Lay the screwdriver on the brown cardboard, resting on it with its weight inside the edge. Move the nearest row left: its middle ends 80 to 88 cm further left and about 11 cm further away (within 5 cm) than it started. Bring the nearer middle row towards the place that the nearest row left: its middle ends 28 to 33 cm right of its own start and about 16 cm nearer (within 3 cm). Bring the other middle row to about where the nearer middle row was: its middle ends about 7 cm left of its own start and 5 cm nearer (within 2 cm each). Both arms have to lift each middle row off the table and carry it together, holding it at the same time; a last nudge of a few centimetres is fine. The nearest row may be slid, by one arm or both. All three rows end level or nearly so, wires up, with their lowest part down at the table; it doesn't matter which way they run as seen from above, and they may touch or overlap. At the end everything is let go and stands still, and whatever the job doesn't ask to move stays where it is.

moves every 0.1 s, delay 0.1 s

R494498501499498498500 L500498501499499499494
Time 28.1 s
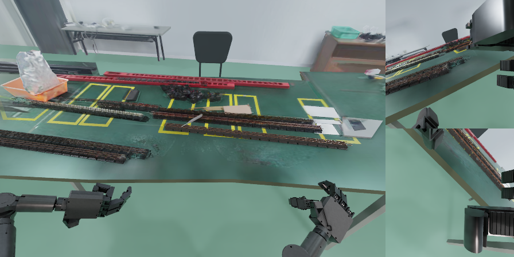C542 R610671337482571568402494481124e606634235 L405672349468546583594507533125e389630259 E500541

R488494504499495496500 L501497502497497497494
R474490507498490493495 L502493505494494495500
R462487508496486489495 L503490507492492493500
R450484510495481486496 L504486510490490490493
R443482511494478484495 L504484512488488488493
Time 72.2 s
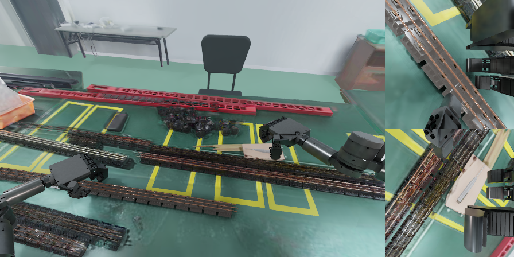C541 R585643383499600500484500401078e649594281 L389668356498600493532507594033e388627263 E500541

L452503509
L471506506
L486506503
L495505501
L499503501
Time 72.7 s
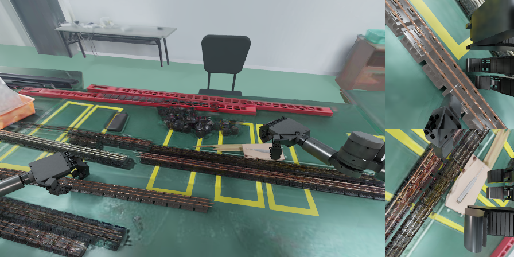C541 R585643383499600500484500401078e649594281 L375669359499600493532507594033e374618272 E500541

L499501501
hold
hold
L499501501501499500540
L499501501501499500540
L499500501500500501540
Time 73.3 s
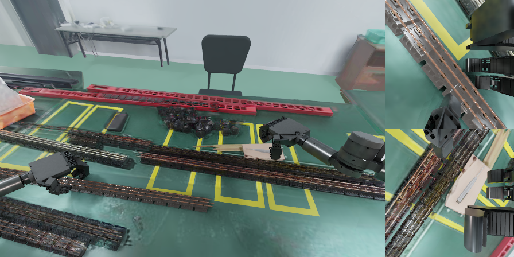C541 R585643383499600500484500401078e649594281 L374670360498600495531506595060e374618273 E500541

L500500500499500500523
L500500500500500500517
L500500500500500500508
hold
hold
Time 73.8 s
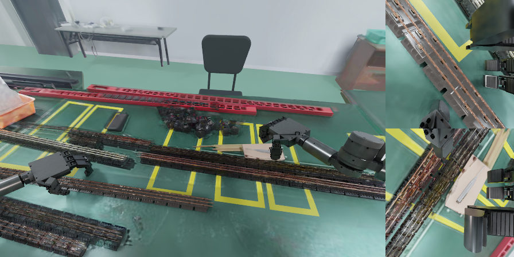C541 R585643383499600500484500401079e649594281 L374670360498600494531506595082e374618272 E500541

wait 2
L500495500
L500489500
L499480502501498501500
L499472505501497501500
L496476519503490502512
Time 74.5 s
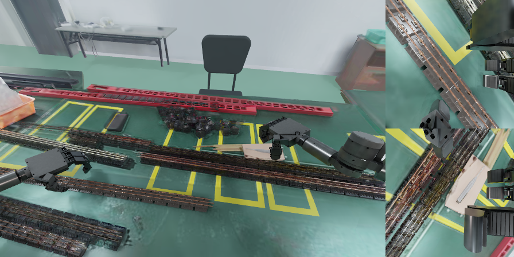C541 R585643383499600500484500401079e649594281 L374661361498600494529506595082e378620271 E500541

L493482531505482503512
L492488540506477504517
L490490546507474505514
L490491545507474504517
L493492543506476503512
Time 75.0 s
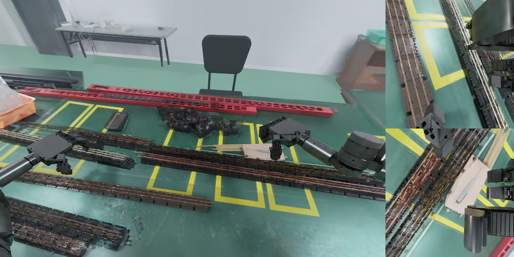C541 R585643383499600500484500401079e649594281 L369654382491600503487496599111e392623272 E500541

L496494530504482502509
L499495519503489501506
L499498509501495500500
L500499503
hold
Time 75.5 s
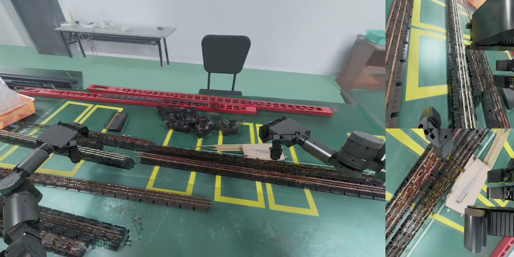C541 R585643383499600500484500401079e650594281 L367652391487599505468491594119e404622277 E500541

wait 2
B501495494
B501491489
B502486484
B502483481
B502482480
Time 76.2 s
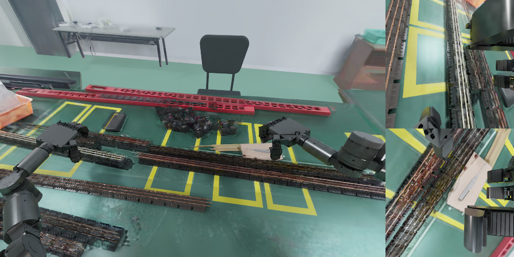C541 R584646381499600500484500401079e648597279 L366655390488599505469491595119e402624276 E500541

B502481479
B502481479
B503481478
B503481478
B503482478
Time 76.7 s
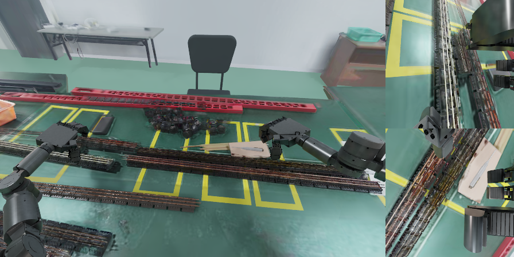C541 R584643382499600500481500402079e646594279 L366652396488599505471491595119e400621281 E500541

B502482479
B502482479
B502482479
B502482479
B502481478
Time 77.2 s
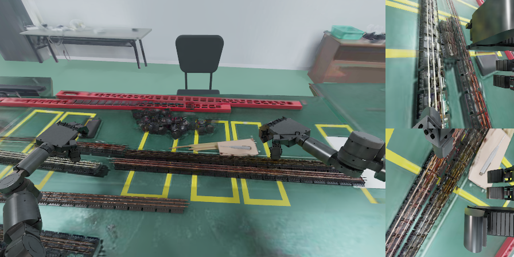C541 R585647383499600500481500402079e647598281 L367656398488599505471491595119e401625283 E500541

B502481479
B503481479
B502481478
B502482478
B502482479
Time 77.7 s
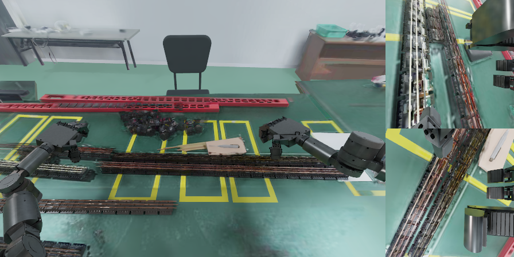C541 R587643385499600500483500402079e650594283 L369652396488599505469491595119e404621282 E500541

B502482479
B502482479
B502482479
B501481478
B501481478
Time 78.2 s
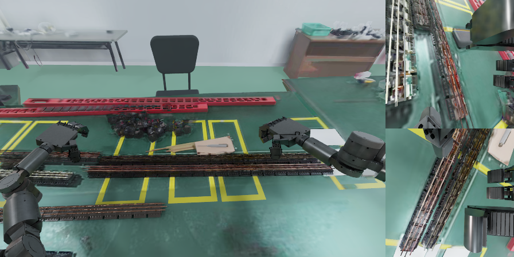C540 R585638380499600500483500401079e648589278 L367647391488599505469491595119e402616276 E500541

B501486484
B500491490
B500495495
hold
hold
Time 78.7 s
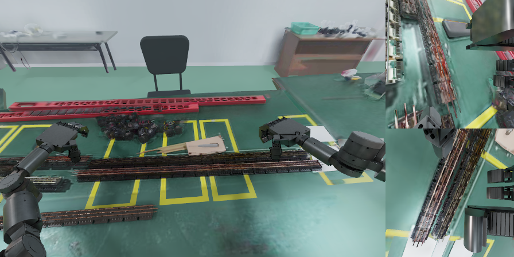C541 R586641383499600500482500402079e648592281 L368650395488599505470491595119e402619280 E500541

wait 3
L503502500
L505503500
L508509501500501500500
L510515501
L507520501
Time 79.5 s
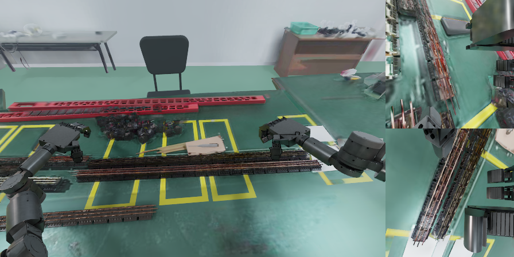C541 R585641383499600500483500402079e648592281 L370653395487599505470491595120e403619280 E500541

L502523500
L500519498
L501514497
L501507488
L501502479
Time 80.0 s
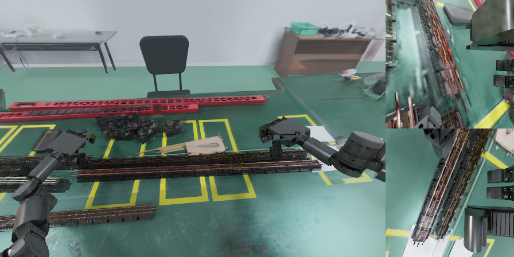C541 R585641383499600500482500402079e648592281 L371661393487599506471491595118e405620278 E500541

L501501472
L502502468
L502501470
L502501471
L501495481
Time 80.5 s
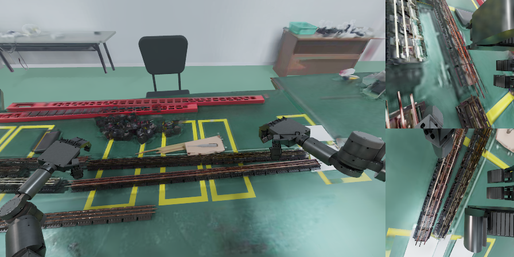C541 R585641383499600500483500402079e648592281 L372660378487599506470490595116e408625267 E500541

L500488490
L506485492499502500496
L513483492499504499495
L529492483497507497480
L543501474495510495482
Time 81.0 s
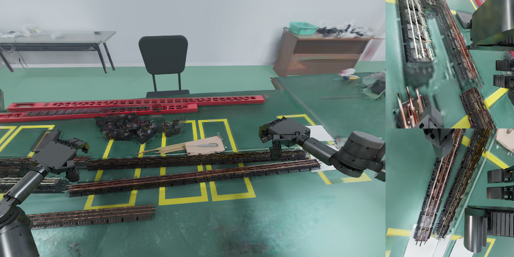C541 R585641383499600500483500402079e648592281 L381654369492600503478495597096e412628259 E500541

L549505470494511495482
L551507469494512494480e518501482
L538506477496509495496e515500489
L524503486497505497495
L510501494
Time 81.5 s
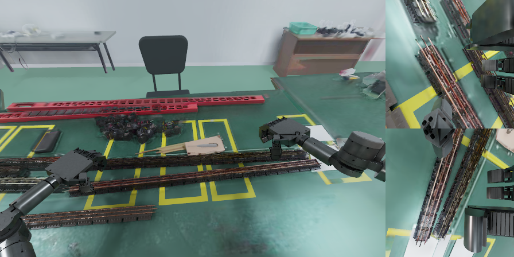C541 R585641383499600500483500402079e648592281 L400656358500600496493504600069e417628252 E500541

L502501499
hold
hold
L500504499
L500507498
L500513498
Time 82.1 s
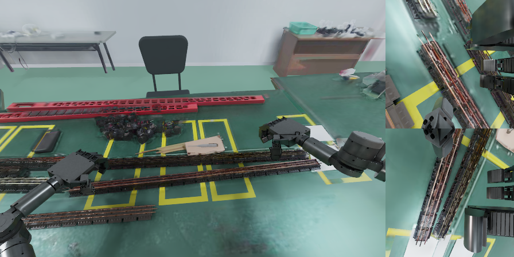C541 R585641383499600500483500402079e648591281 L400659357500600495493505600069e417628251 E500541

L500519498
Re502493504 L501519499
Re502492504 L501518500
L500514500
L500509500
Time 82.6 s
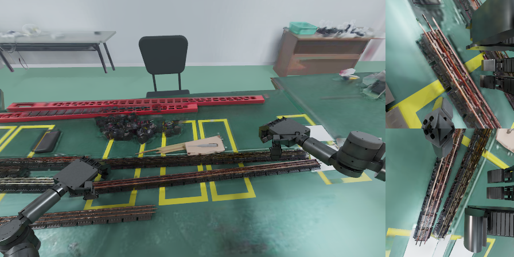C541 R585641383500600500483500402079e649590282 L401667357500600496493504600069e417629250 E500541

L500504500
L500502499
L500502499500499500460
L500502500500499500460
L500502499500500500471
